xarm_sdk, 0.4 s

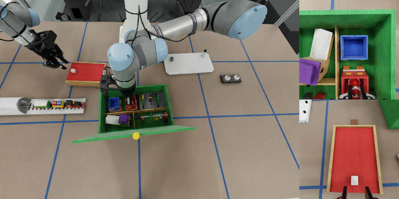R 307 -401 109, 2 34 -94, 100 -6 0, 37. L 522 -48 100, 0 0 -100, -100 -5 0, 17. Camera 804 7 707, -41 7 -91, 6 100 5
right.set_servo_cartesian([307.3, -401.3, 109.1, -179.9, -19.9, 86.4])
right.set_gripper_position(362)
left.set_servo_cartesian([521.7, -47.7, 99.8, -180.0, -0.1, -86.9])
left.set_gripper_position(170)

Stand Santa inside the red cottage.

right.set_servo_cartesian([307.1, -401.2, 109.1, -179.9, -19.9, 86.4])
right.set_gripper_position(367)
left.set_servo_cartesian([521.5, -45.1, 91.9, -180.0, 0.0, -86.7])
left.set_gripper_position(0)
